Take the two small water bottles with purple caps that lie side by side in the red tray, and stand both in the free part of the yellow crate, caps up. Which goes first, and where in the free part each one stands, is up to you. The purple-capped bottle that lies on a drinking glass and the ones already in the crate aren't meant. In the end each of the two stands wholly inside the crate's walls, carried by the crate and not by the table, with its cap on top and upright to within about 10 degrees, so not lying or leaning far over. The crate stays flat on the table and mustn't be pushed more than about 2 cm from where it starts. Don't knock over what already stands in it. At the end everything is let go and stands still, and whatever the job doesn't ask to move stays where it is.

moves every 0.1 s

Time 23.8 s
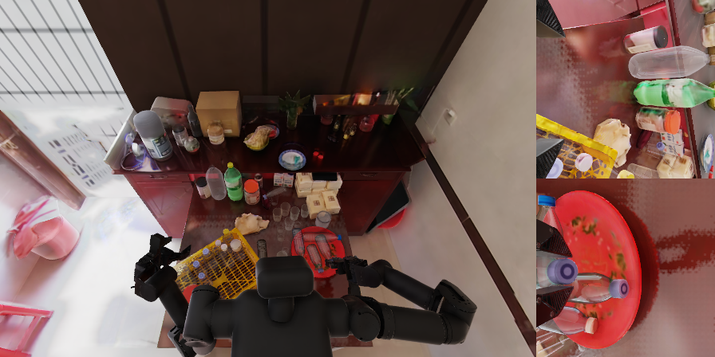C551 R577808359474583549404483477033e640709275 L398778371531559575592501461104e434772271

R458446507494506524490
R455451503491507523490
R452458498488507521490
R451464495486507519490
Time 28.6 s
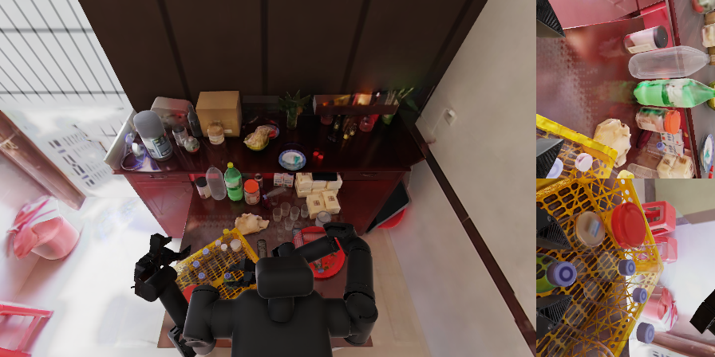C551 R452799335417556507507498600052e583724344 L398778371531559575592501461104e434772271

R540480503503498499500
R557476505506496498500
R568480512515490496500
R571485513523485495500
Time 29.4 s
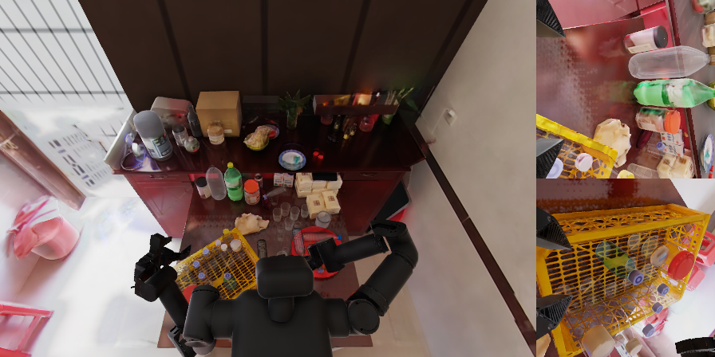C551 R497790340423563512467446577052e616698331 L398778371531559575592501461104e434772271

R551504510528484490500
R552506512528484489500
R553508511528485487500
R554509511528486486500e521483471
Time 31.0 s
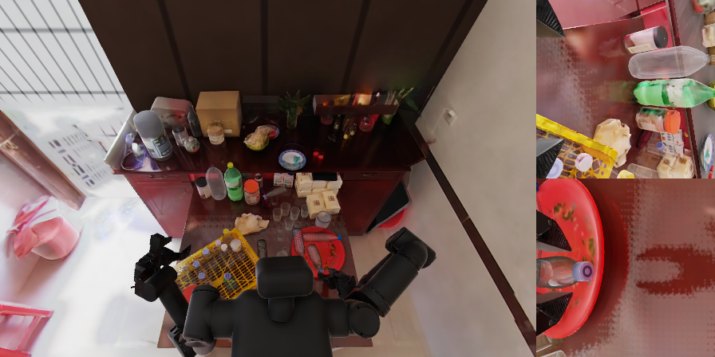C551 R572820347486583553403500474046e622694325 L398778371531559575592501461104e434772271

R499501498
hold
hold
R500504501
R500507502
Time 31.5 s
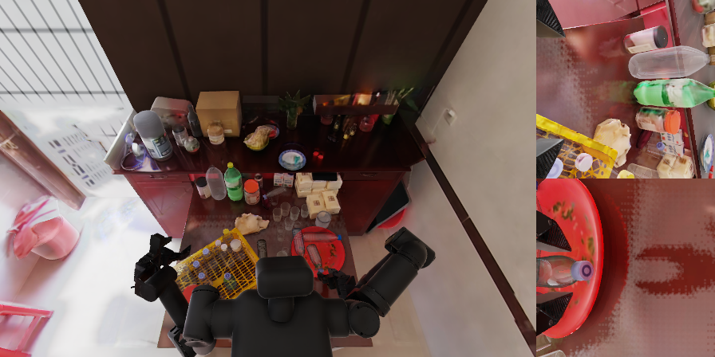C551 R572821347486583553404500474046e622695325 L398778371531559575592501461104e434772271

R499515506
R497522510499499500500
R496524512
R495524512
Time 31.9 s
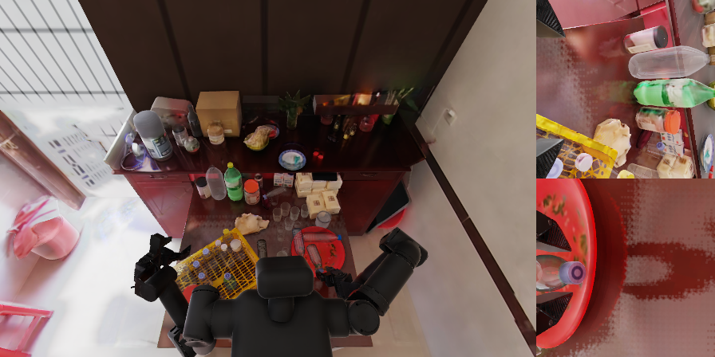C551 R571828351485584553404500473046e620700328 L398778371531559575592501461104e434772271

R496518507
R497512504
R499506501500500500471
R499502500500500500471
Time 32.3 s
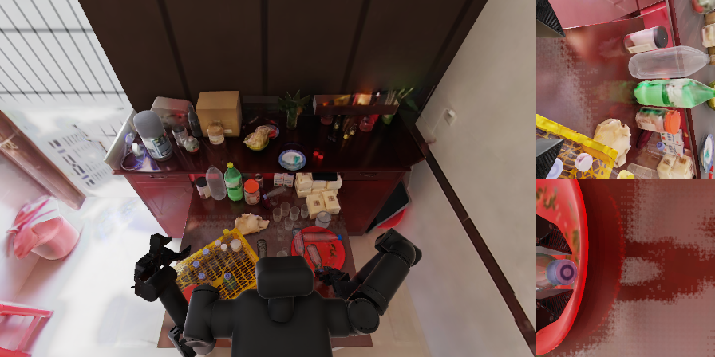C551 R570833354485584553404500473036e618704329 L398778371531559575592501461104e434772271

R500500499500500500478
R500500500500500500486
R500500500500500500486
R500500499500500500486
R500493500
R500486500
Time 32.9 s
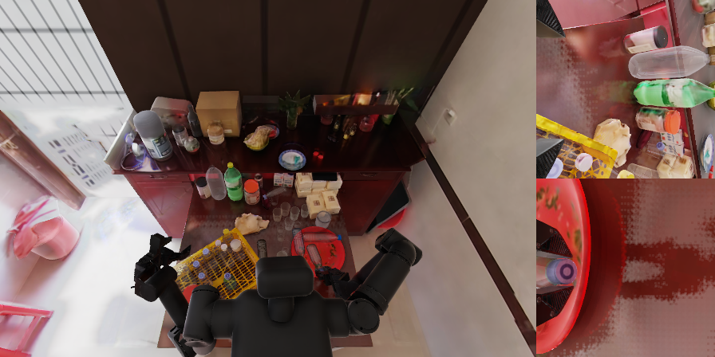C551 R570831354485584553404500473032e618702329 L398778371531559575592501461104e434772271

R499472503
R499462505
R498466509
R499476509
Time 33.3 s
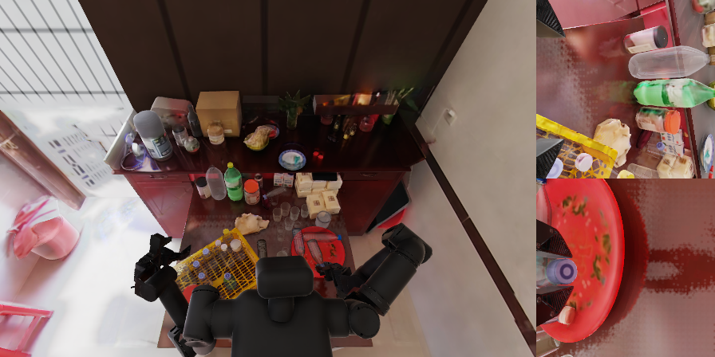C551 R569821356485584552404500473032e619692328 L398778371531559575592501461104e434772271

R500488505
R500496501
hold
R500501498
R500501498
R500501498
R500501498
R500501498
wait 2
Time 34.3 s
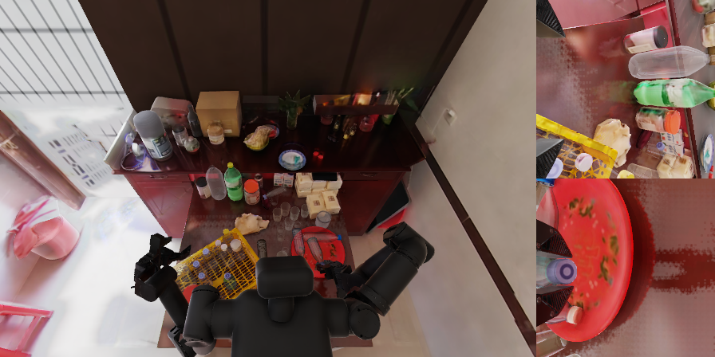C551 R569818357485584553404500473032e620689326 L398778371531559575592501461104e434772271

hold
R498492501499500503490
R495485502499500507490
R489469507498503514490
R483458507495505520490
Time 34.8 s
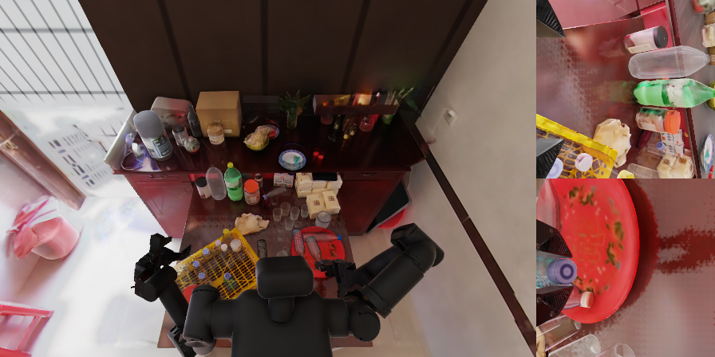C551 R565810356473583549405484475032e623682321 L398778371531559575592501461104e434772271

R475451511493506523490
R473451510491507523490
R469454508489508521490
R467458506487508520490
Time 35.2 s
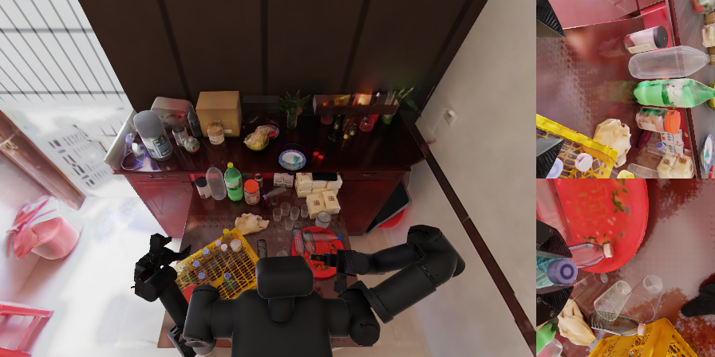C551 R553794357451578539414450492032e626671311 L398778371531559575592501461104e434772271

R462461505485508519490
R464465505484509517490
R462468503484509515490e505505496
R462472501483509514490e505510500
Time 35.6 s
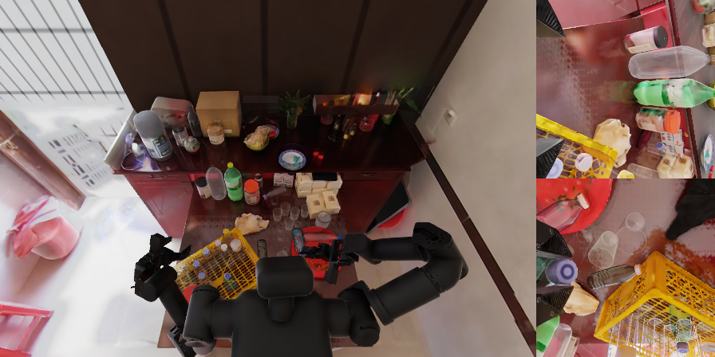C551 R538781357437573528429432519032e626669309 L398778371531559575592501461104e434772271

R462475499481510514490
R463479498480511512490
R463482496479511511490
R463484494479511510490
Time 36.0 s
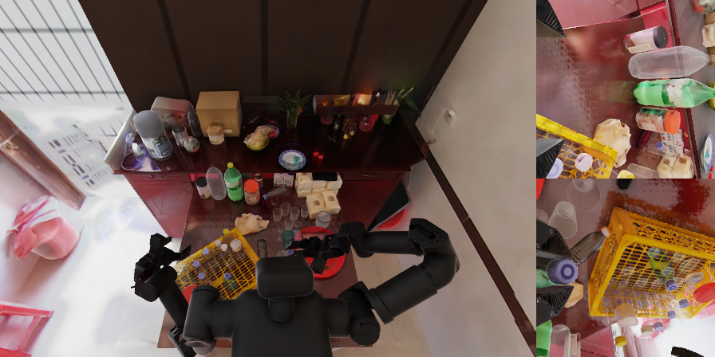C551 R522772356428567518449431551032e625672313 L398778371531559575592501461104e434772271

R464486494479511508490
R464487494479511507490
R465489494479512507490e490509518
R465491493478512506490e490511518
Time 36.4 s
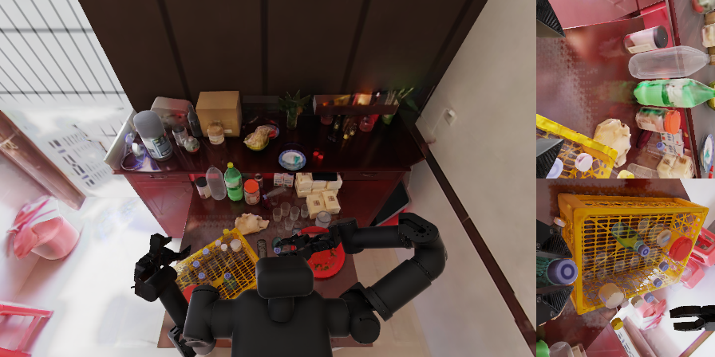C551 R508766354423562512469447579032e621675320 L398778371531559575592501461104e434772271

R464492491478512506490
R464493491478512506490
R460495490478512505490
R456496490479513504490
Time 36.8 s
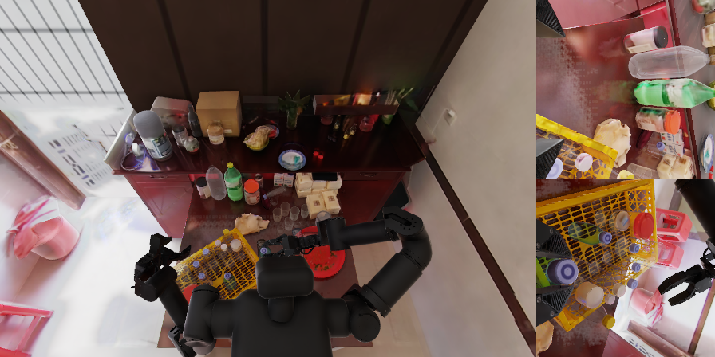C551 R494763352419558508488471595032e615677328 L398778371531559575592501461104e434772271

R446501487480512504490
R439506485481511504490
R448529486487507503490e456538533
R461548488493503502490e462551526
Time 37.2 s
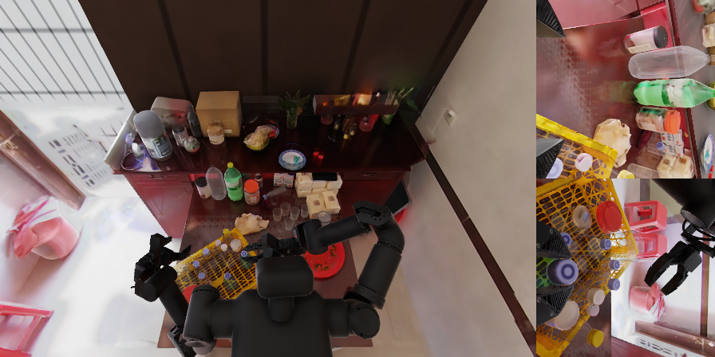C551 R471769348416554508506495600032e597687342 L398778371531559575592501461104e434772271

R481563492495501500490
R493564495
R502557499
R503547498
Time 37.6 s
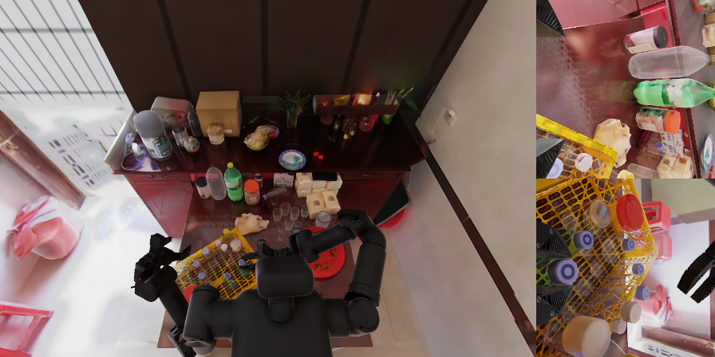C551 R467792347416554506506498600032e590704347 L398778371531559575592501461104e434772271

R501533500
R501526500e498522497
R500516500e500516497
R500510501
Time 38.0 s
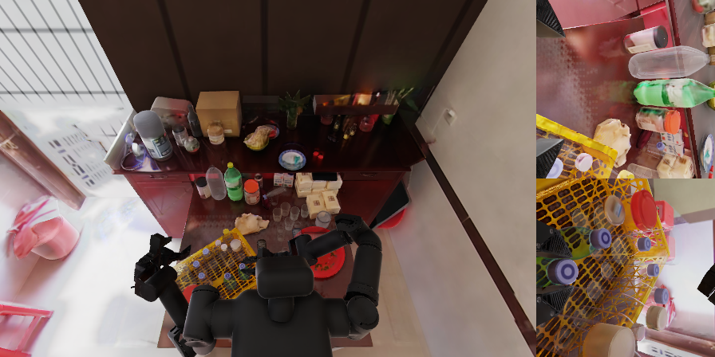C551 R467800346416554506506498600032e589712346 L398778371531559575592501461104e434772271

R501504502
R501502501
hold
hold
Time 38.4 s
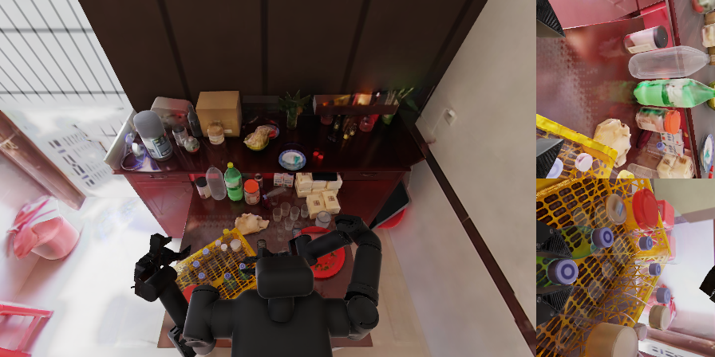C551 R467801346416554506506498600032e589712346 L398778371531559575592501461104e434772271

R500500501501500500522
R500500501501500500522
R500501501500500500519
R501501501500500500508
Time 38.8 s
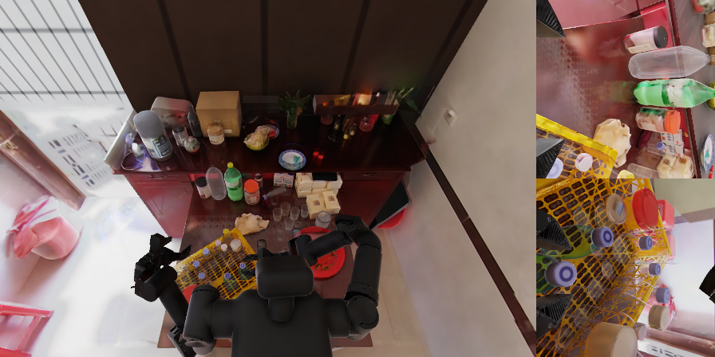C551 R467801347416554506506498600052e589712346 L398778371531559575592501461104e434772271

hold
hold
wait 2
R505496500
R510492500
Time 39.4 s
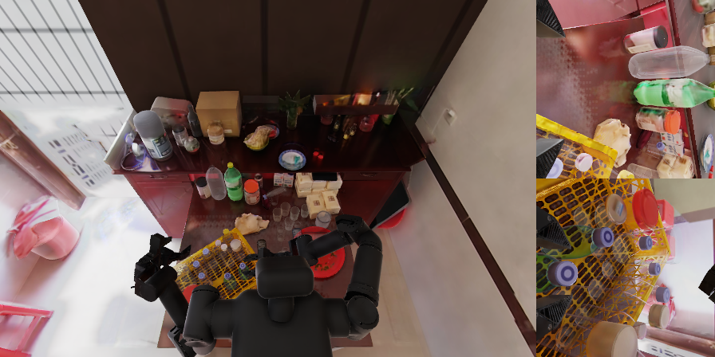C551 R468801347416554506506498600053e589712346 L398778371531559575592501461104e434772271

R522480500
R531470499
R534464501
R533463500
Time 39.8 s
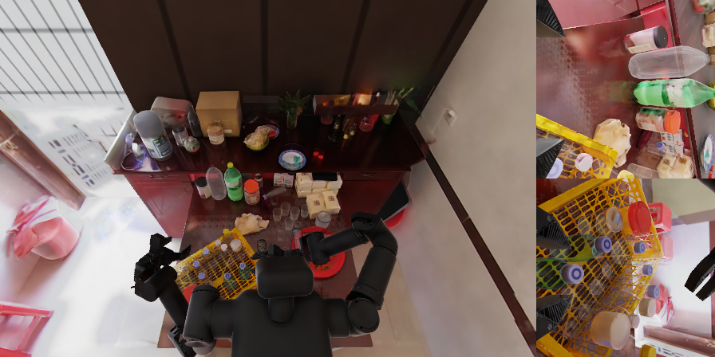C551 R480788345416554506506498600053e601702342 L398778371531559575592501461104e434772271

R523472501
R514482501
R506492500e510496493
R503498500e506501496
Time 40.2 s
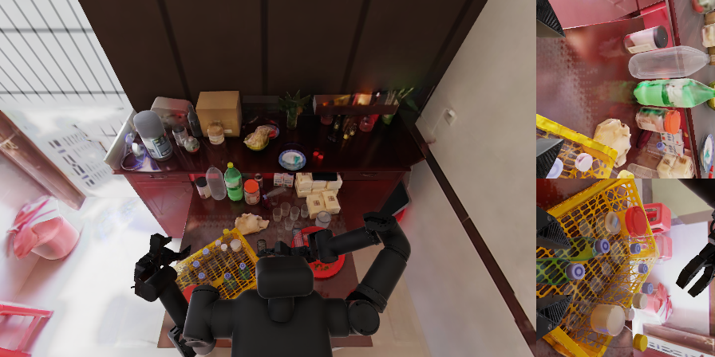C551 R485782346416554507506498600053e609696337 L398778371531559575592501461104e434772271

hold
hold
hold
hold
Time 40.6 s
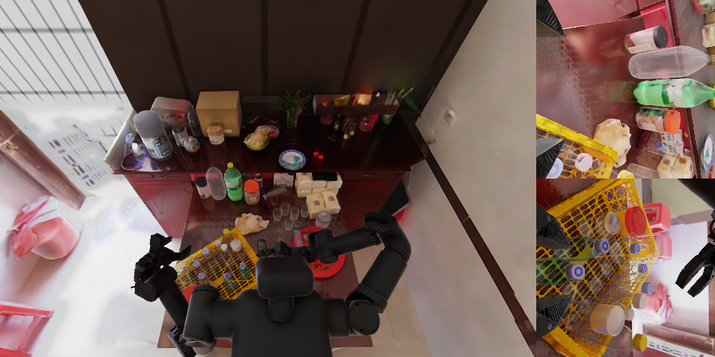C551 R485782346416554507506498600053e609696337 L398778371531559575592501461104e434772271

hold
hold
hold
hold
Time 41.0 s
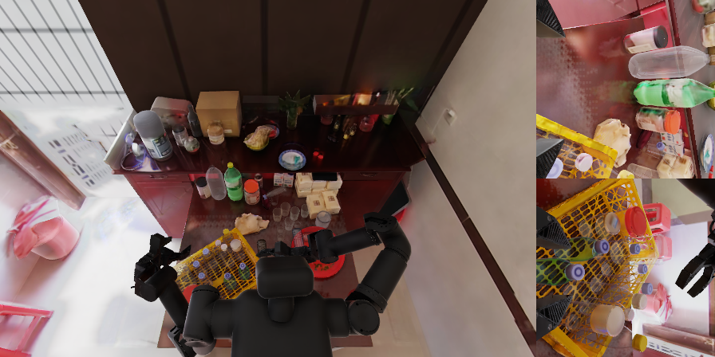C551 R485782345416554507506498600053e609696337 L398778371531559575592501461104e434772271

hold
hold
hold
hold
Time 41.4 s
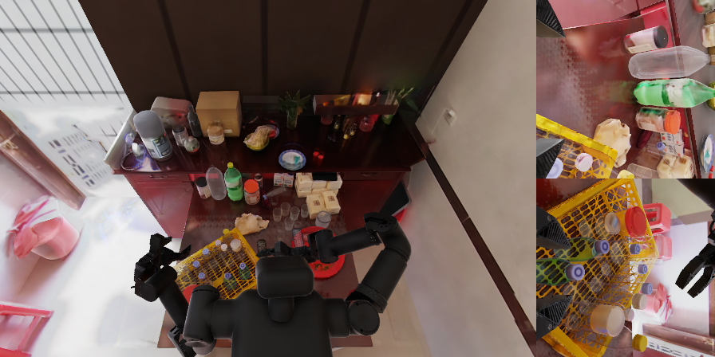C551 R485782345416554507506498600053e609696337 L398778371531559575592501461104e434772271

done
